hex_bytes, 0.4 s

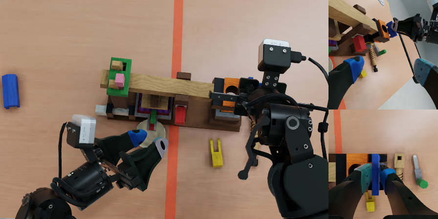R 151 762 269, -4 82 57, 99 11 -9, 8. L -22 730 169, 77 20 60, 50 -78 -38, 63. Camera 914, 0 96 29, 100 0 0

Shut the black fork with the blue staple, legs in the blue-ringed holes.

7BB7F8863800800800FFF800800800800800800515
